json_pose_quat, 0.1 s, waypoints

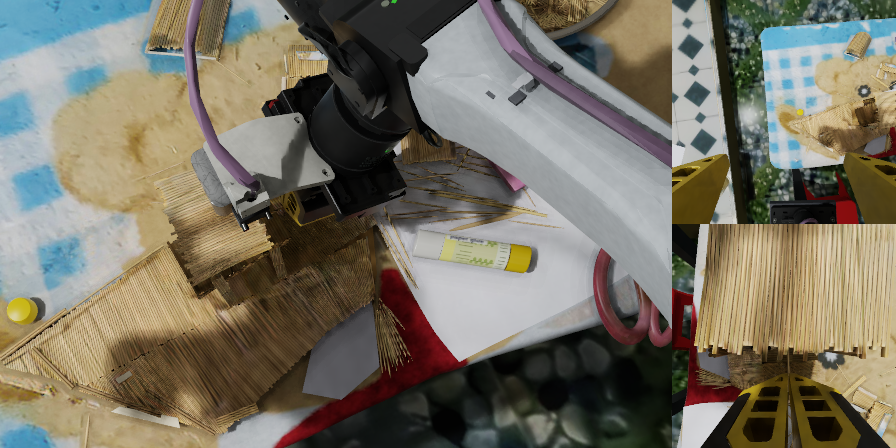R 330 -15 96, -11 47 -88, 98 18 -3, 0. L 277 274 305, 45 -1 -89, -2 -100 0, 94. Camera 163 4 756, 21 -6 -98, -30 -95 0
{"right": {"position": [0.330, -0.015, 0.096], "rotation": [0.199, -0.624, -0.741, -0.150], "gripper": 0.000}, "left": {"position": [0.277, 0.274, 0.305], "rotation": [0.003, 0.973, -0.009, 0.232], "gripper": 0.094}}

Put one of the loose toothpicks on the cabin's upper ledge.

{"right": {"position": [0.332, -0.007, 0.094], "rotation": [0.194, -0.626, -0.740, -0.151]}}
